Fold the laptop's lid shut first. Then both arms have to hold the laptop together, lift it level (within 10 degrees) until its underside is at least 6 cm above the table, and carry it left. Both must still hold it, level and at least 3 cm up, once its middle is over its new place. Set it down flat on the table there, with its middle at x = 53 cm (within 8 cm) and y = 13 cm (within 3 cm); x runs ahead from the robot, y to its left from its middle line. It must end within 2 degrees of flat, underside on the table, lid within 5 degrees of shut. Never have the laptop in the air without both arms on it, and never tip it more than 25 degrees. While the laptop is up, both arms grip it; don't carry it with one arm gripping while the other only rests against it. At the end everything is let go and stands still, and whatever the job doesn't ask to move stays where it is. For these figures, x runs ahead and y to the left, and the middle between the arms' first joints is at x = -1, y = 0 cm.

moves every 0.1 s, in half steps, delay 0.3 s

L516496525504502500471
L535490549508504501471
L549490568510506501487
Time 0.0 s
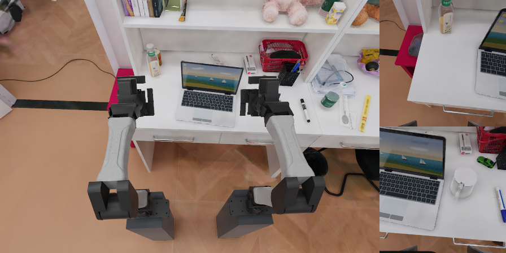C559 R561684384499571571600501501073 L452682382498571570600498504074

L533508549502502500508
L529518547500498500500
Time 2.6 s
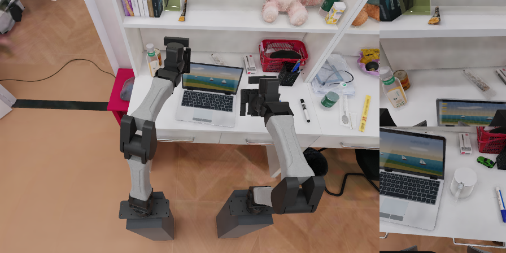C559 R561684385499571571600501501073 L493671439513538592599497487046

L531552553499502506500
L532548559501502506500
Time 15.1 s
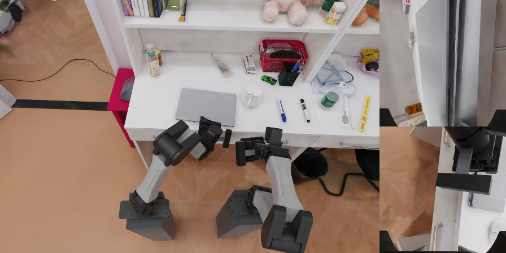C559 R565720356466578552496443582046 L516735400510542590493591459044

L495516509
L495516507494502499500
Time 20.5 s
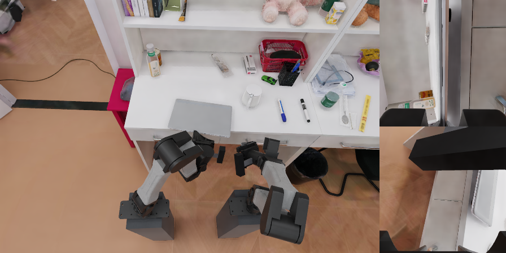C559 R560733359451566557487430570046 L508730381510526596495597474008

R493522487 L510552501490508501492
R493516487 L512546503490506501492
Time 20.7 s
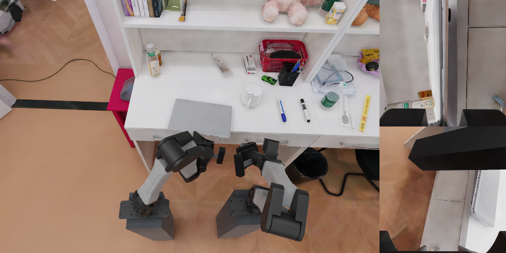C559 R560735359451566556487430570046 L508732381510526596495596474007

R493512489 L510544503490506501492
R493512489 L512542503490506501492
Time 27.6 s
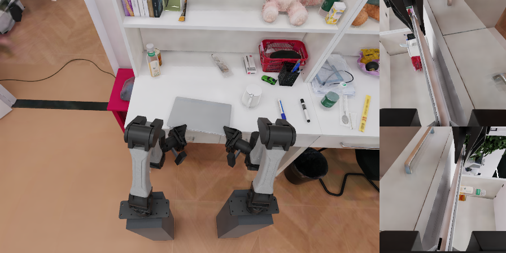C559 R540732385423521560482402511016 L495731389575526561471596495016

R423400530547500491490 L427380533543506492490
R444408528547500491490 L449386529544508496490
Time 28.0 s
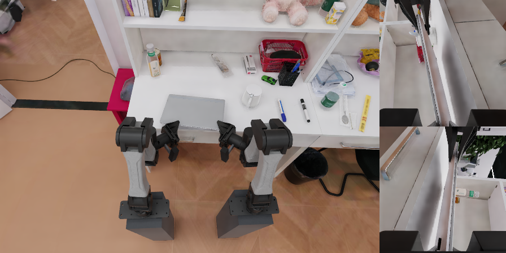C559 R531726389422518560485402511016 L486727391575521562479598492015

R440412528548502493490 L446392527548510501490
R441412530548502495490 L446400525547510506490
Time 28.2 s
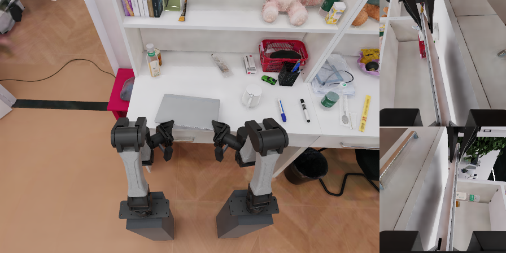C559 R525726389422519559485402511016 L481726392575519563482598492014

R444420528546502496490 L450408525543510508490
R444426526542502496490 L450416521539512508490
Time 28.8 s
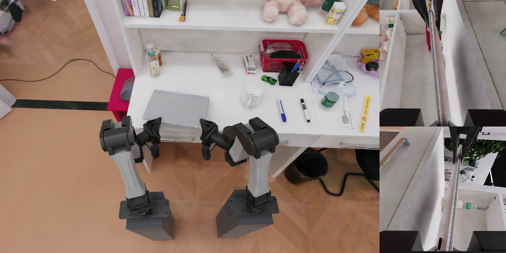C559 R511724390421517559484402508016 L466722393575513565488599494012

R468428523542502496490 L476416520544510516490
R476430524542502496490 L482418520544512516490
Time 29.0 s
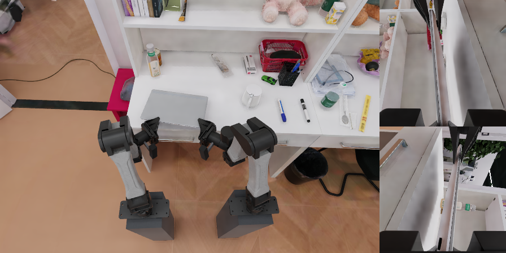C559 R509724390421517560484401507016 L464722394575512565489599494012

R482432522540502496490 L488420519542512516490
R480434520540502496490 L486422517542512516490
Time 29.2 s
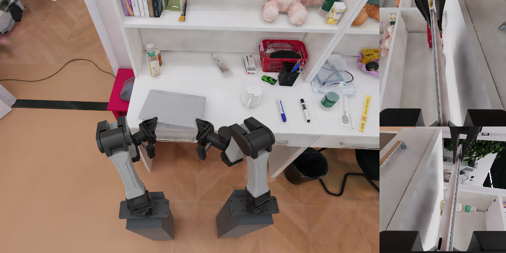C559 R506724390421516560485401507016 L462722394575512565489599494012

R478434518538502496490 L485422515542512516490
R478434518538502496490 L483424516542512516490
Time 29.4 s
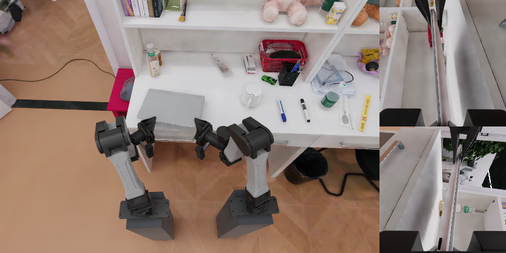C559 R505723391421516560485401506016 L460722394575511565489599495012

R482436518538502496490 L489424515540512516490
R488438519536502495490 L496426517540512516490
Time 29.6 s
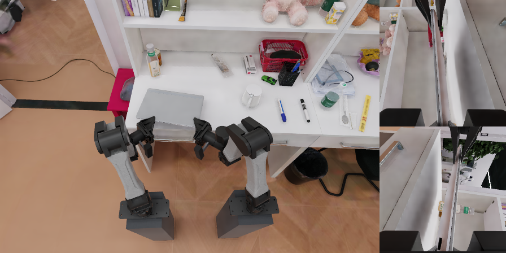C559 R504723391421515560485401505016 L459722394575511565489599495012

R492438519536502495490 L499428514540512516490
R492436519538502496490 L500426516540512516490
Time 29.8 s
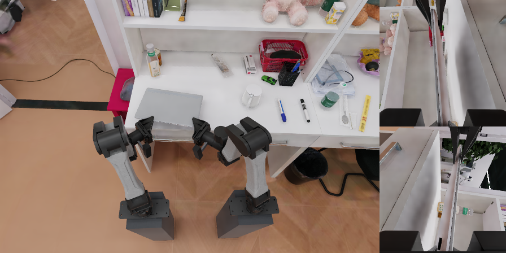C559 R502723391421515560485401504016 L458721394575511565490599496012

R494436517538502496490 L500426516540512516490
R494436519536502497490 L500426516540512516490
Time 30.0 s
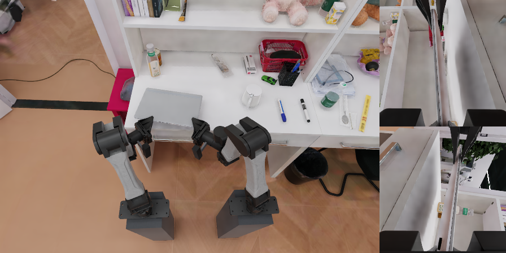C559 R502723391421515560485401505016 L457721394575511565490599496012

R493444515534502495490 L501434512536510515490
R497456508526500495490 L502452504525508512490
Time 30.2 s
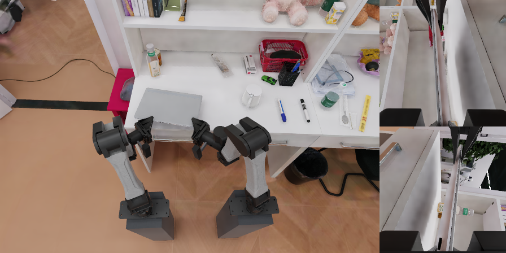C559 R502723391421515560485401504016 L457721395575510565489599496012

R498470504520500496490 L506470497515506509490
R500476504514500497490 L506480495511504505490
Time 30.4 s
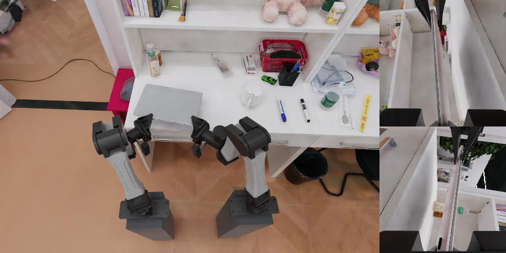C559 R501720392422511561485401499016 L457717397576507564487599504012

R500480504512500497490 L506482497509502505490
R500482504508500499490 L506488497
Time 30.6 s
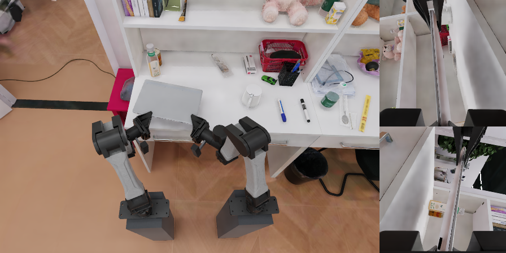C559 R501719393422510561484402495016 L456715397577506563485598509012

R500484504 L504496498
R502488504
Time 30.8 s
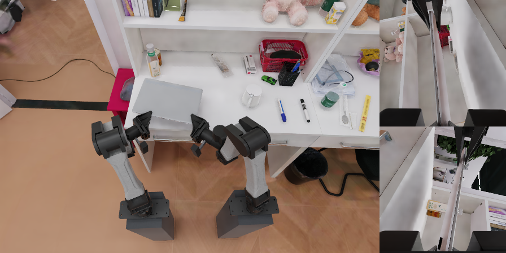C559 R501718393421509561483402492016 L456713397577505563483598512012

R502490504
R502490504 L504502498
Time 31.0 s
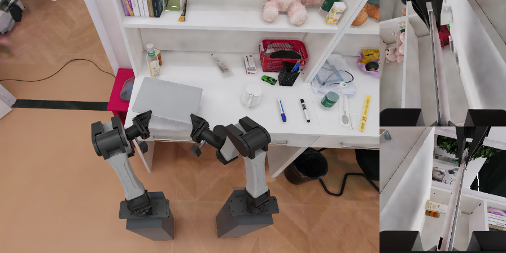C559 R501717393421508561483402491016 L456712397577505563483598514012

R502490504 L504502498
R503506508500502498490 L502518502494500499490
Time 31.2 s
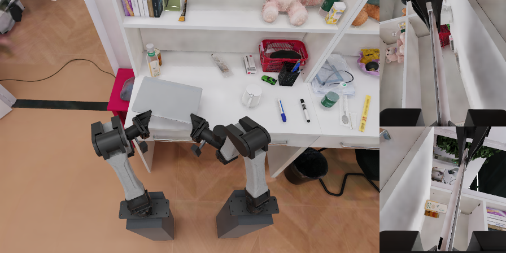C559 R501717393421508561483402490016 L456712397577505563482597514012

R501520512498502496490 L503534508488500497490
R500542518497502488490 L501558514475498494490
R498560520496500484490 L502568520471498491490
R500566516496500484490 L504560518477498494490
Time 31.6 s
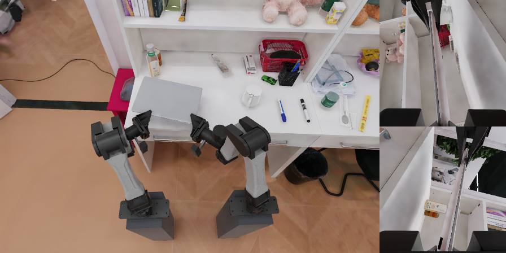C559 R501717393421508561482402490016 L456713397577506563482598513012

R501576506490500483490 L507564511475498492490
R504578500485500485490 L509570505471498491490
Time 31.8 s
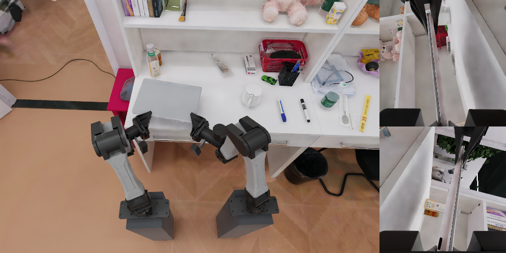C559 R500717395421508561481402489016 L456716398577508563485599506012

R504578498483502486490 L510572503471498491490
R506572497485502487490 L510564503475498492490
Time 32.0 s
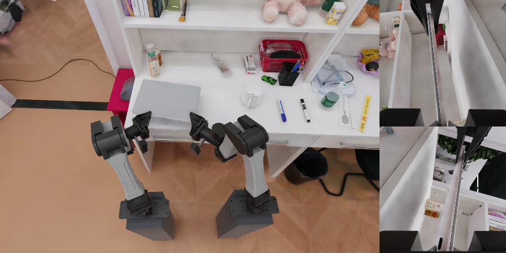C559 R500719396421509561479403488016 L455718399577510563485599502012

R506566499476504496490 L510558503479500492490
R506564499468506503490 L510552503481500494490
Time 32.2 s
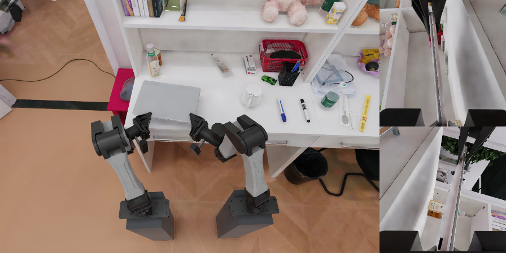C559 R500721396421512561477403490016 L455720399576512563487599497012

R506564497459508512490 L510554503479500492490
R510564497453510517490 L510554499479502492490
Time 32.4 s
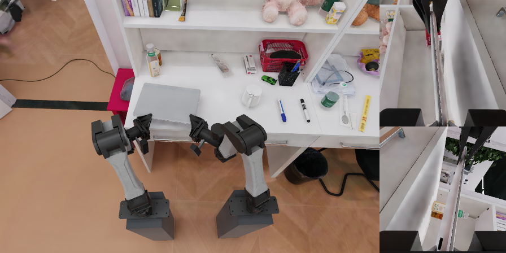C559 R500723396422514560476403492016 L455723399576514564488599492012

R510562497457510516490 L510554499481502492490
R508558497463510514490 L510552499485502493490
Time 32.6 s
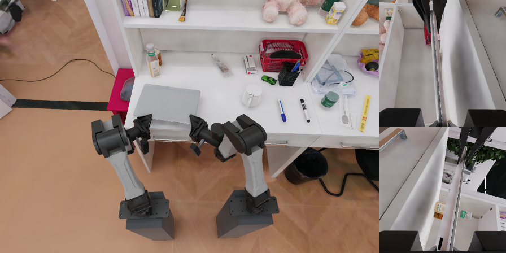C559 R500725396422516560477403496016 L455724399575515564489599490012

R508550497471508509490 L510546499489502495490
R506548497476506506490 L508538499491502495490
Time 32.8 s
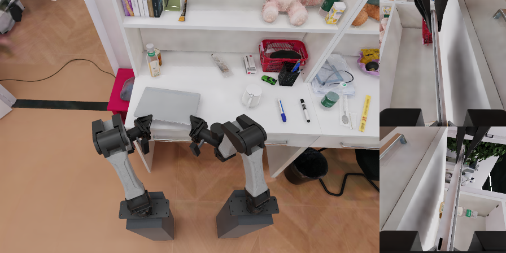C559 R500727396422518560481402504016 L455726399575517564490599487012

R506546495480504504490 L506534499491502495490
R506544495482504502490 L506534499491502495490
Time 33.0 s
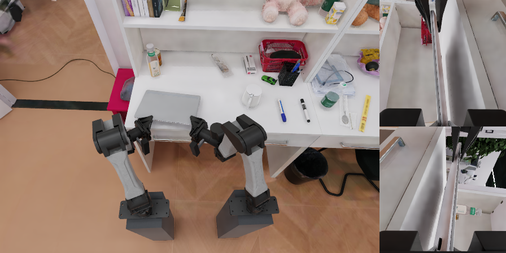C559 R500728396422518560484402510016 L456727399576517563490598485011

R505546493482504502490 L506534499489502495490
R505546493482504502490 L506536499489502495490
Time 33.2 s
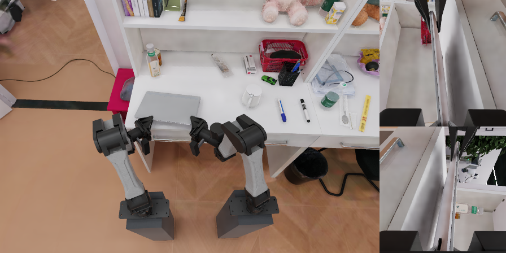C559 R500728396423519561485402511016 L456728399576517563490598485011

R505542493484502502490 L506532497489502495490
R505534493486502501490 L506528495489500495490
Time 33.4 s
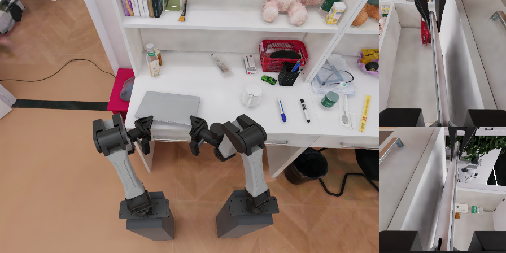C559 R500728396423519561486402512016 L456728399576517563490598486011

R503522494488502501490 L504522496490500497490
R502512496492502501490 L504516498492498497490
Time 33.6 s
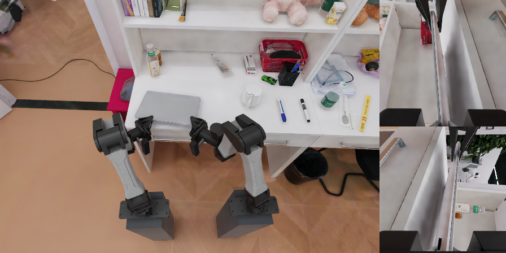C559 R500730396423520561486402514016 L456729399576517563490598486011

R502508496494500501490 L504514498492498497490
R501508494494500501490 L502514498492498497490
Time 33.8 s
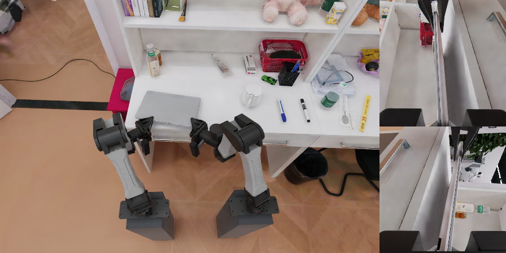C559 R501732396423521561486402516015 L456730399577517562490598485011

R500510496490500499528 L502516498484494498531
R500514496484500498528 L500520500476490498531
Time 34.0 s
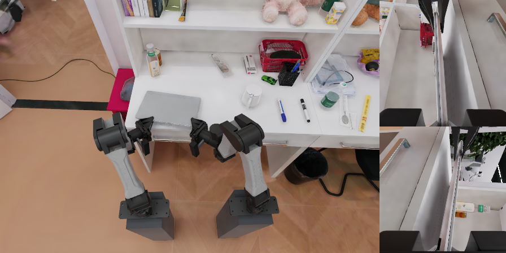C559 R501732396424521561486402516015 L456730399577517562491598485011

R498512496480500498525 L498516502472486503526
R500502498480502500505 L483502510476480506505
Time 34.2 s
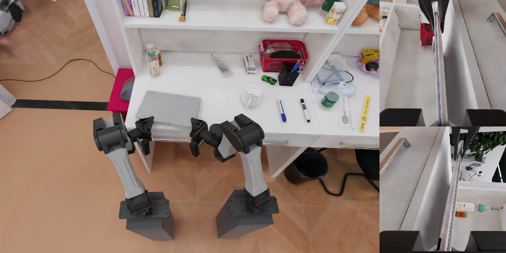C559 R501732396424522561485402517016 L456730399577517561491598485013

R505510493474504497500 L473502507475472514500
R509510489467506495500 L462504504474466521500
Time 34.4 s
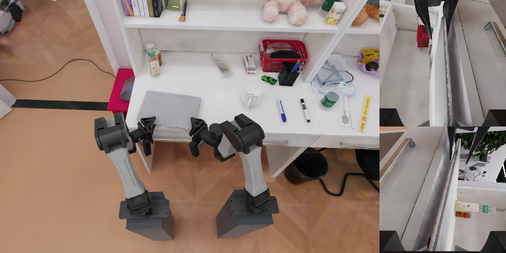C559 R501734396425525560483403519041 L459733398578520559493597477040

R525514471470508499500 L445506489480462522500
R540516456476508502500 L431512471486458521500
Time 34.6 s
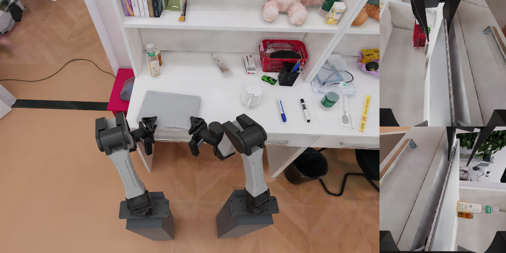C559 R501734397425529559481405523043 L460734398577524559492595470042

R553520443480510504500 L427532453485460513500
R558524434484514504500 L427540449485462508500
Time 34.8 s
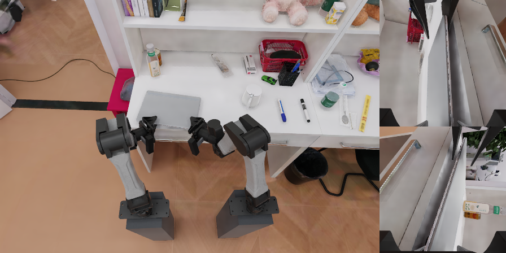C559 R501734396427536558478407529043 L459733399573531561490593465042

R547522449484512504500 L438532462486470503500
R542542456482512502500 L446532463486474501500
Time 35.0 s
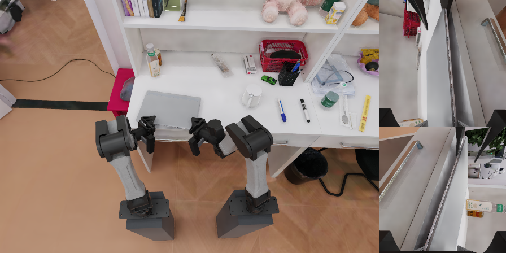C559 R503734394428537558478408532043 L457733397568534565487593464042

R540564456480510500500 L448538461486474499500
R543590450474510497500 L446544457486472499500
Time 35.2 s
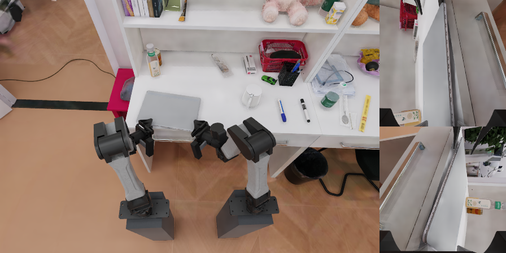C559 R506733391429535560480407531043 L453734395564536568488592463042

R539600450467508495500 L458544462482476498500
R541592448465510493500 L464542461480478496500
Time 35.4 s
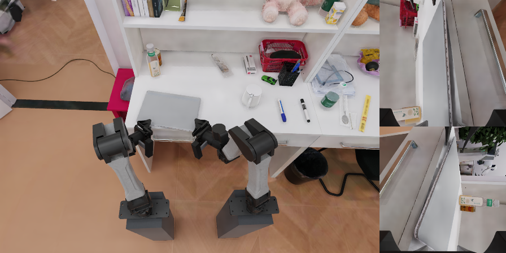C559 R507729391429530563483405526043 L452734394562535570488593464042

R539572450467510495500 L464536459479478494500
R540564452470510497500 L462534456479476494500
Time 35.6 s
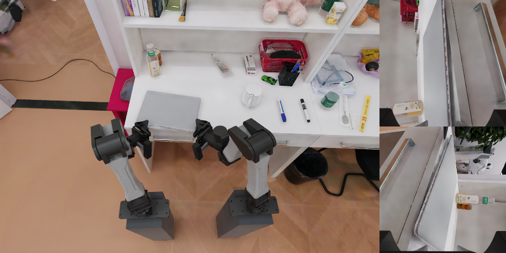C559 R508730390429529564484405525043 L449734393559535573488593465042

R538554454474510499500 L460532456479476494500
R536546454476510498500 L462526458482476496500
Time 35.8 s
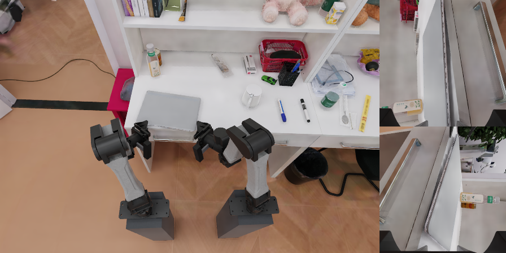C559 R509733389430531565483405527043 L448735393559535573488593465041

R536542454476510498500 L462512465486478497500
R536540456476510500500 L465508467488478497500
